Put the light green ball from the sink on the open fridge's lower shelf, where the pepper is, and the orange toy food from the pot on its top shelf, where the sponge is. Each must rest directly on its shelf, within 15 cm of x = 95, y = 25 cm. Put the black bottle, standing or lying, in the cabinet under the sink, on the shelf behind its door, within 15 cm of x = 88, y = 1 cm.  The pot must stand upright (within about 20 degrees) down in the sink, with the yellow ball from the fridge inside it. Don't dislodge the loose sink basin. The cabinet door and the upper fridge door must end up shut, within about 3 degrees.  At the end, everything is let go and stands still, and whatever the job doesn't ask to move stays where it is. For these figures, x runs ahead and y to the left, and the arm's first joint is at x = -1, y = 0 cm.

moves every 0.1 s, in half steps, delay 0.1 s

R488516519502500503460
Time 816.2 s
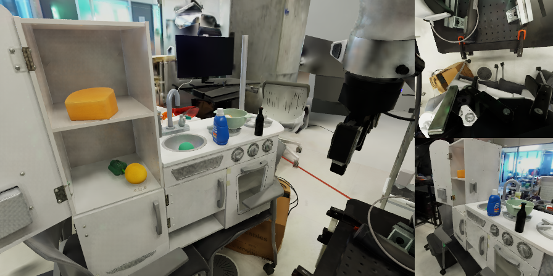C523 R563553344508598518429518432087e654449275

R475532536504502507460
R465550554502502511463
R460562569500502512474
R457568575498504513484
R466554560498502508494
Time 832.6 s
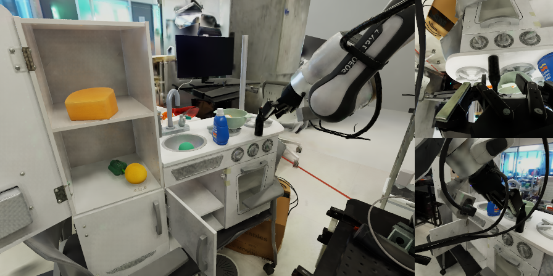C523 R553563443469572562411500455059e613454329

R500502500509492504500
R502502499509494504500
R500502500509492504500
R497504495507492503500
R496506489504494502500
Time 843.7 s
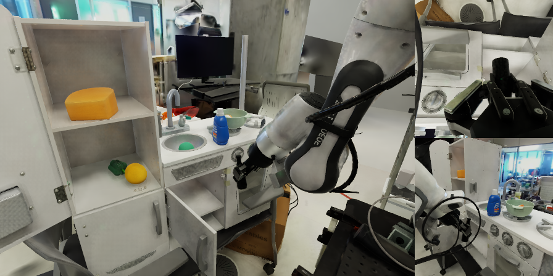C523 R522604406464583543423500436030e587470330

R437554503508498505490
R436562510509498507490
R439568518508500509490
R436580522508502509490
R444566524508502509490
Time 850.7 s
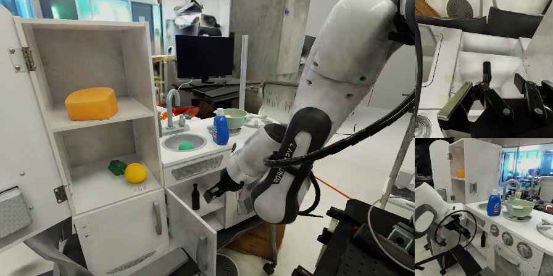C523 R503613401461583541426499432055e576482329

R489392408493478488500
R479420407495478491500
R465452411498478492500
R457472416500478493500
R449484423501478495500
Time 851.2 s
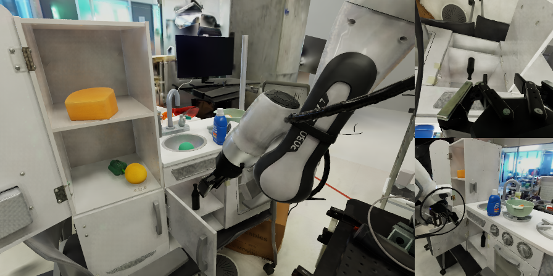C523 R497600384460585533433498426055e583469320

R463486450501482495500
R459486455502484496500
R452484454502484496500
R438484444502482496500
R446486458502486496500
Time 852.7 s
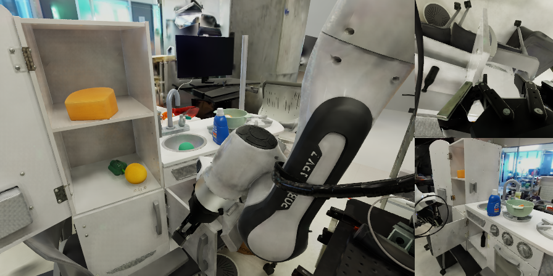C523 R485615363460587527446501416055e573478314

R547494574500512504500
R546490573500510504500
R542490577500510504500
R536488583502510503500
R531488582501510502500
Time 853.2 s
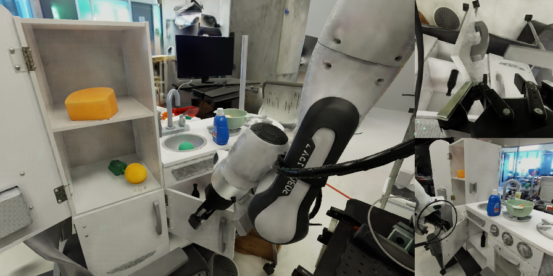C523 R495616378461587531438500422055e574479320

R519488586502510503500
R509488593503510505500
R498488594506508506500
R486492602507510508500
R479496601507510508500
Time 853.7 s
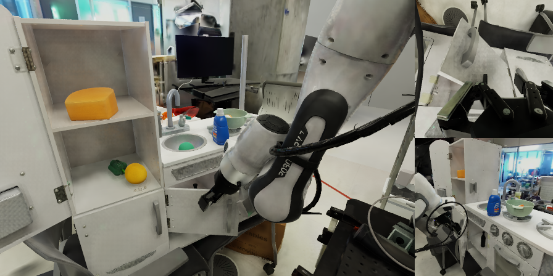C523 R500614393463586536431500428055e576480327

R475500583506506506500
R471502576506506506500
R469502568505506504500
R467502562505506504500
R469500556505506504500
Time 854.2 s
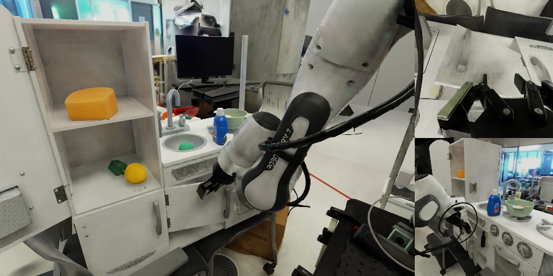C523 R498614405462584540427500432055e575483331

R470500551504504502500
R474500546
R478500537
R481500535501504502500
R481498535
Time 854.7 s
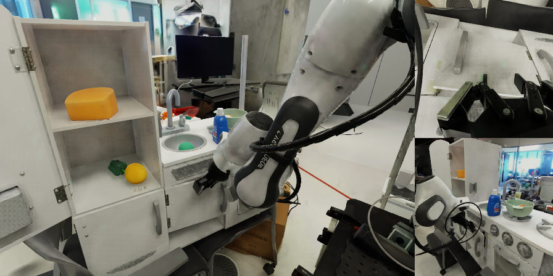C523 R495614410462583542426500433055e574486332

R481498535
R481498537503502501500
R483498534
R484498528
R486500523
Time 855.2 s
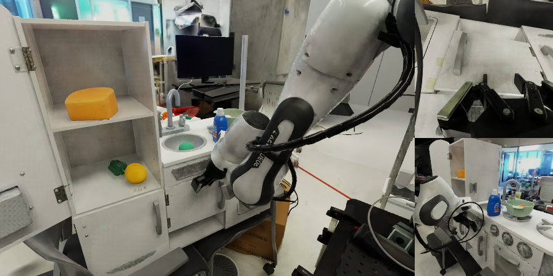C523 R494614412462582543425500434055e573488332

R488498519
R490498518
R490498518
R491498517
R494498513
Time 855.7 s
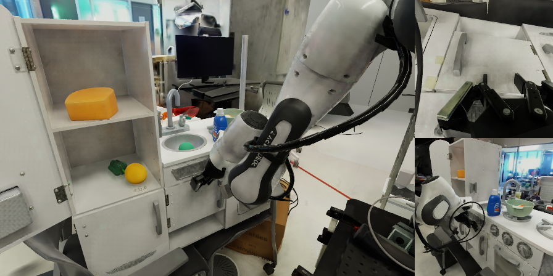C523 R493615413463583543425500434055e573489333

R494498513
R494496513
R494496513
R508482498502500503493
R524466481502500503493
R550436463502500503495
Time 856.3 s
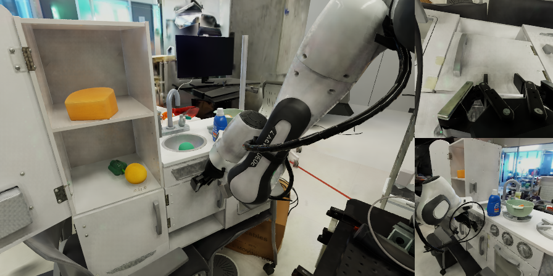C523 R493615413463583543425500434047e574486332

R578406444
R599378447496502498500
R584396454
R590386464492504495500
R595384483490504492500
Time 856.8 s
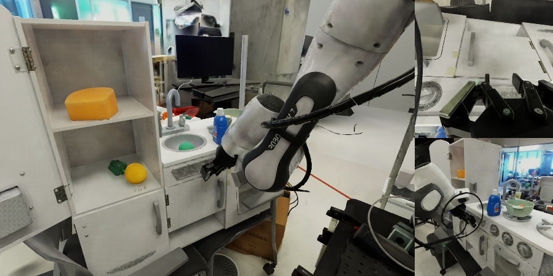C523 R503600411463582544422499437047e582474328

R603374496489504490500
R605364507488502488500
R607358510488502488500
R606358513488500488500
R605362511488500488500
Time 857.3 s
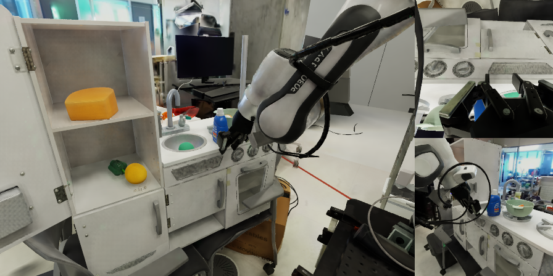C523 R518577418470586541417498444047e598460324

R599368517487500489500
R594372525488502491500
R572388554488502488500
R551402581488504488500
R518436592490502487500
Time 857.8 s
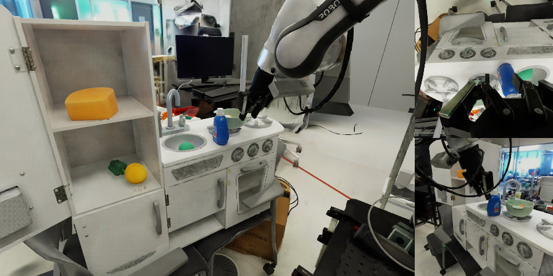C523 R533553428477591535414498450047e611452321

R490470595491502489500
R470496597492500491500
R468514575493498492500
R464520576496498493500
R464520573496498493500
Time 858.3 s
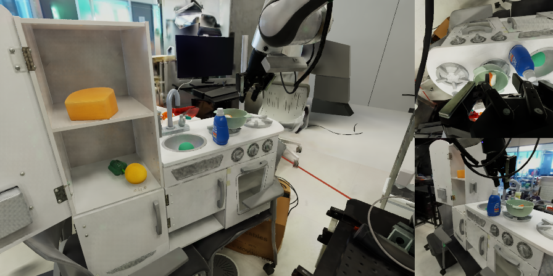C523 R531548443482593532411499454047e606456328

R465514570494498494500
R468510566495496496500
R473508556496496498500
R480506547496496498500
R484506540496496498500
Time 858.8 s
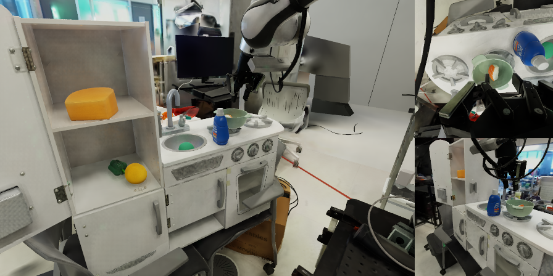C523 R526550453485594530410500456047e599464335

R486504534498494497500
R488502531
R489502528499494498500
R489502525
R491502524497496499500
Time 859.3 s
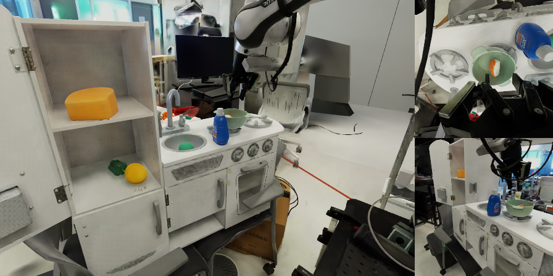C523 R524551457486595529410500457047e596468339

R494502520
R496502516
R497502511
R500500507
R500500504
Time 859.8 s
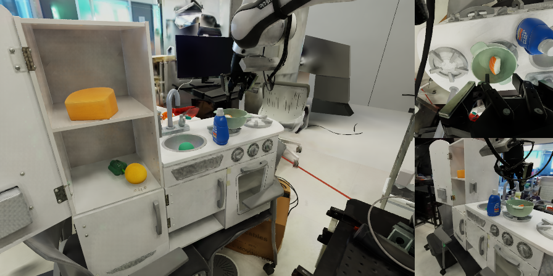C523 R523551459487595529410501457047e595471341

R502498503
R502498503
hold
hold
hold
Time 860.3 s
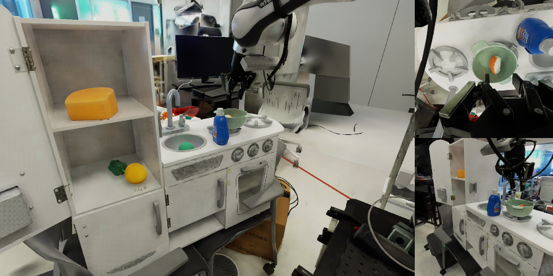C523 R524551460486595528411500455047e595471342

hold
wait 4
R500526507503496505500
R498550515505492509500
R496574524507490512500
R497584525507492512500
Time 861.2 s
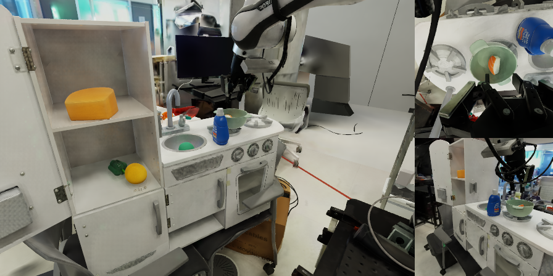C523 R522555461482594528412498452047e595473343

R496576521506494510500
R494562518506496506500
R491546512505498504500
R487534510505498504500
R487526510
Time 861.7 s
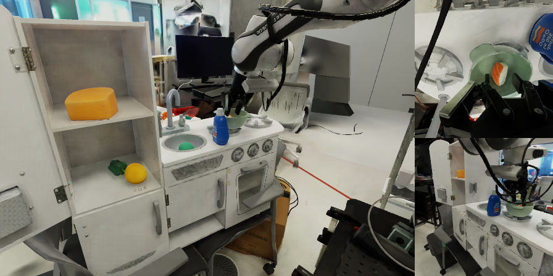C523 R522568464479594528413496450047e594477348

R488516512
R491514512
R491512512
R489514513
R489516513
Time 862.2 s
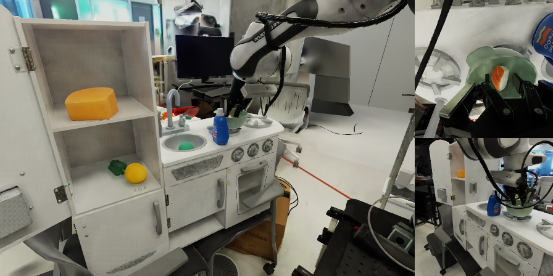C523 R521572465479593528414495450047e593479349

R489516513
R491510512
R493504511
R493500509
R493498509
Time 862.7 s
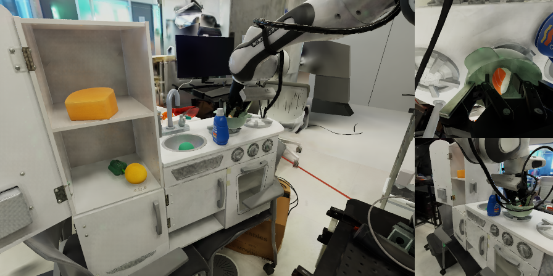C523 R521574466478593529414495450047e593481350

R494498506
R497500502
hold
hold
hold
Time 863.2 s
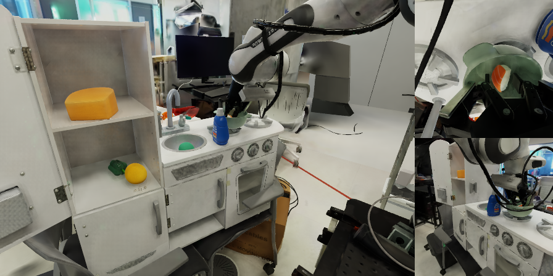C523 R520573467477593530414495449047e593481350

R502502499500500500460
R502502499500500500460
R502502499500500500460
R502500499500500500466
R501500497499500498468
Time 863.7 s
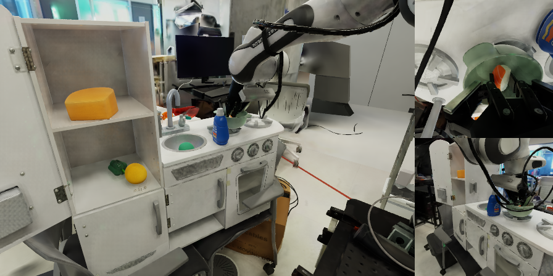C523 R520574467477593530414495449032e593481350

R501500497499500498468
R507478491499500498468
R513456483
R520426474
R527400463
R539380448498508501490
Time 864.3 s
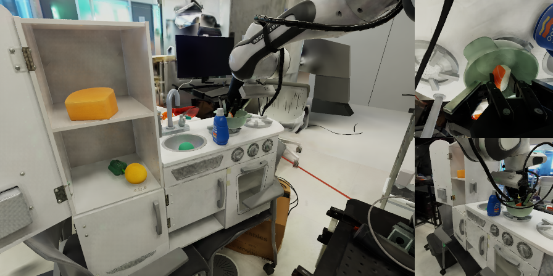C523 R519567467476592531414494449032e595478348

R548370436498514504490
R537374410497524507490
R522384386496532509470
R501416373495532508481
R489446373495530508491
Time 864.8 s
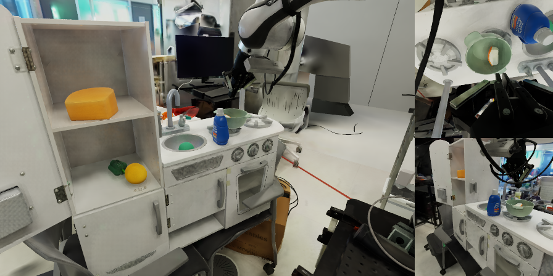C523 R520544457472590535410488458002e600466339

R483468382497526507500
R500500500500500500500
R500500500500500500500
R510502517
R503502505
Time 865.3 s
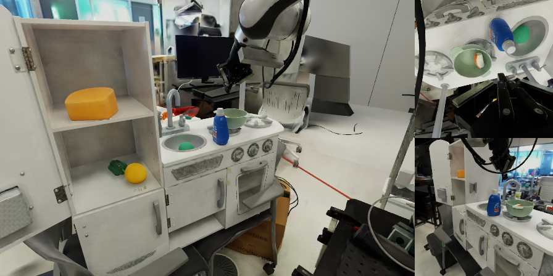C523 R516541449471589535408485463000e602460332

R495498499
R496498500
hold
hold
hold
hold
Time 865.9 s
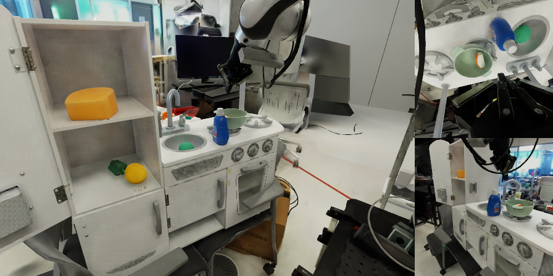C523 R516541448471589535409485462000e602461332

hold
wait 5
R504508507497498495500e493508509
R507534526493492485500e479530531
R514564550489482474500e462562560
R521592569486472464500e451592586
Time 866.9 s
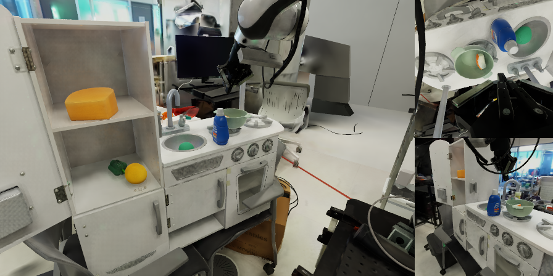C523 R517544450475592531408488462000e600464335

R523602577484468463500e450608595
R517586567487472471500e459598583
R506554548493480481500e473570556
R497522530498486489500
R492498514501488495500
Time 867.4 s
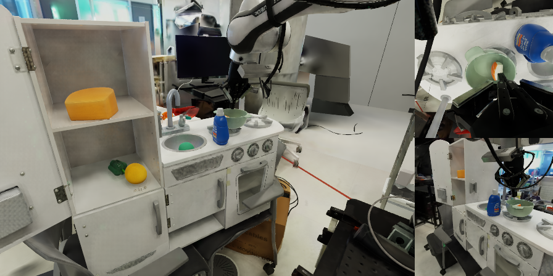C523 R521560459487597521412498452000e594476346

R496488505501490497500
R499488503501492497500
R504492502501492497500
R504496502501494497500
R505500501
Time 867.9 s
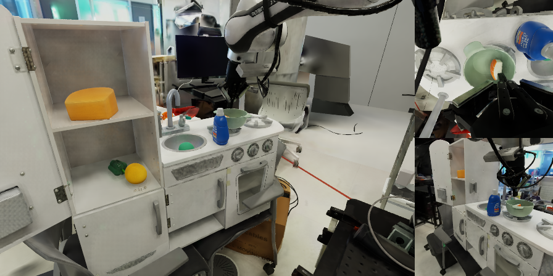C523 R520558460487597520414499449000e593478347

hold
hold
hold
hold
hold
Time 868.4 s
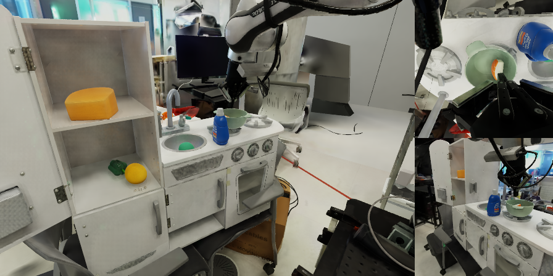C523 R520558460487597520415500448000e594478347

hold
R500506500500500500540
R498512501500500500540
R499516503500500500539
R498520504500500500529
R497520507501500502519
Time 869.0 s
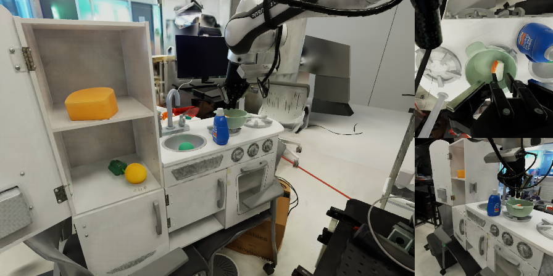C523 R521560460488597520415500448032e593478348

R495518508501500502510
R495516510
R493516511
R491516512
R489516513
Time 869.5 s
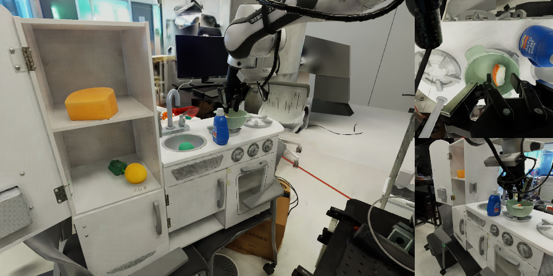C523 R521563460489598519415500448042e593480348

R488518514
R488516514
R489516516505500504500
R489516516505500504500
R489516516
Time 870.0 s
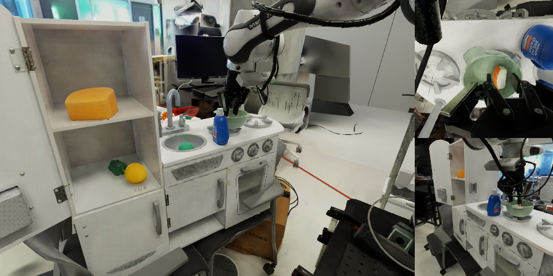C523 R521566460489598519415501448042e592481349

R488516514
R488516514
R488516514
R488516514
R489516516
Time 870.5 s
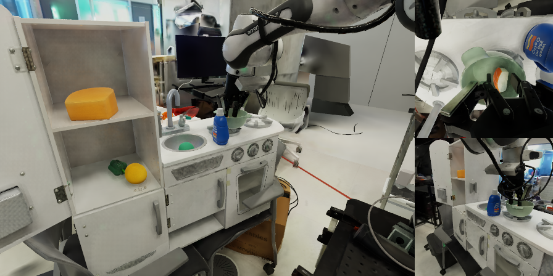C523 R520570461489598519415501448042e591483350

R489516516
R491516517
R491516517
R493510516
R496510516
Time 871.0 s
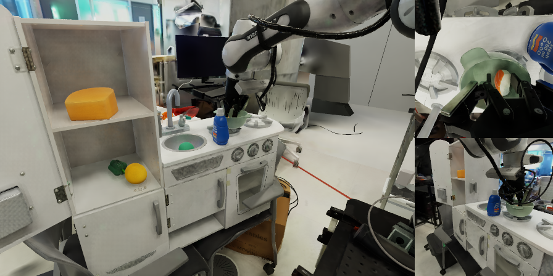C523 R520573462490598519415501448042e591485351

R496510516
R499510517
R500512519503500505500
R498508515503500505500
R494506513503502505500
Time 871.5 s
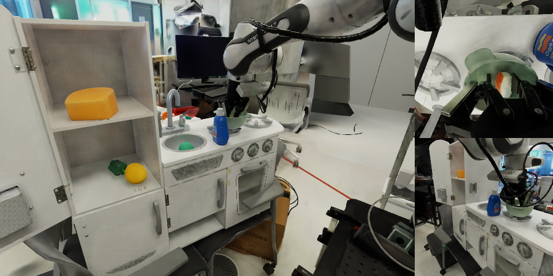C523 R522575463490598520415501448042e591485352

R490502511503502505500
R489500509503500505500
R489500509503500505500
R489500509503500505500
R490502506
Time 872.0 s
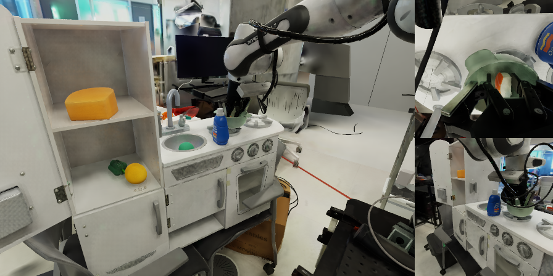C523 R522575464489597521415502448042e591486352

R493502504
R495502503
hold
hold
hold
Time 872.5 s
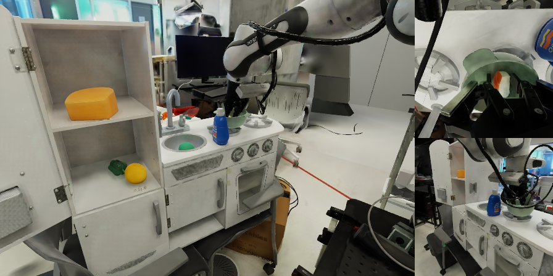C523 R521575465488597521415500448042e591486352

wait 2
R500498504
R496498509
R494496513
R495498510
R498500504
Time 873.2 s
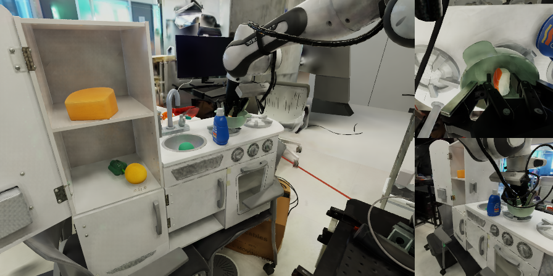C523 R520574467487597522415500448042e591487353

hold
R502500496
R504500495
R504500495
R504500495
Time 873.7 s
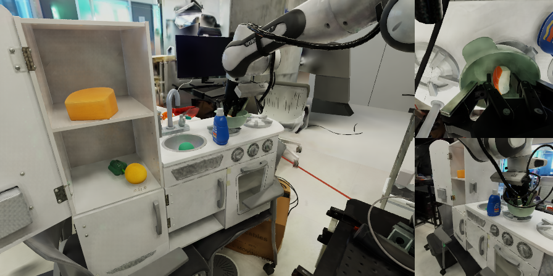C523 R520575467487597522415500448042e591489354

R502500496
hold
hold
hold
hold
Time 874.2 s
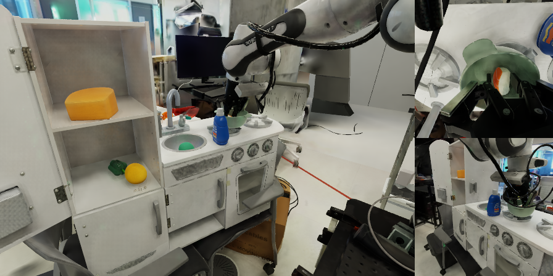C523 R520575467488597521415500448042e591489354

R500500500500500500460
R500500500500500500460
R500500500500500500461
R503504501500502500470
R503504501500502500470
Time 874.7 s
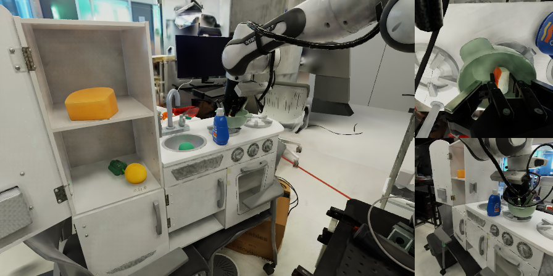C523 R520574467487597521415500448030e591489354

R503504501500502500470
R503504501
R502504499
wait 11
R506478494
R507454489
R512424481
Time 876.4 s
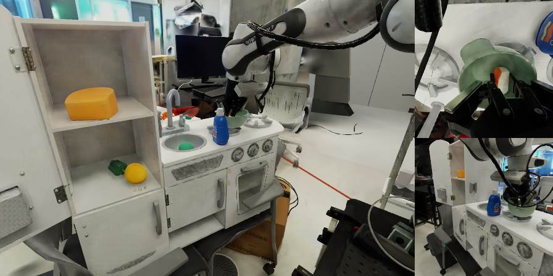C523 R520574467487597521414500449030e591487353

R515392475
R517360462500506504490
R519342454502512508490
R507344426503520512490
R495356398503524517490
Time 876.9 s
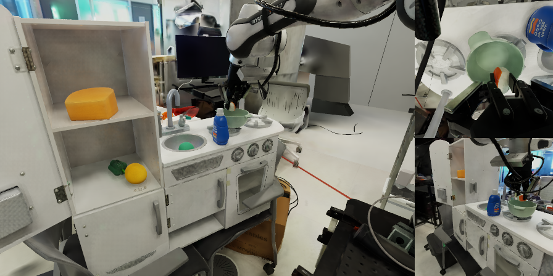C523 R521555466484596524411497454030e594479348

R478392382502522515490
R471424378504520514490
R469448383504516511490
R485466413504512507490
R486468419506510506490
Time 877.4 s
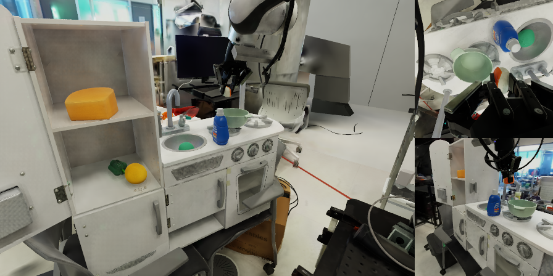C523 R514543448479594527407488466030e597465336

R482466420506512506490
R474460411507514508490
R480462424506510506490
R478460420507510508490
R477460418507510508490
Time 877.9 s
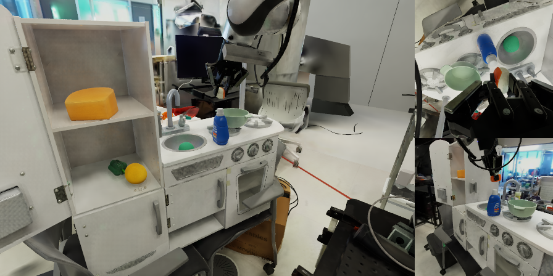C523 R508541436477592530405484474030e599460328

R472460412508512509490
R479464426507508508490
R477464423507510508490
R476462421508512509490
R471460413508514509490
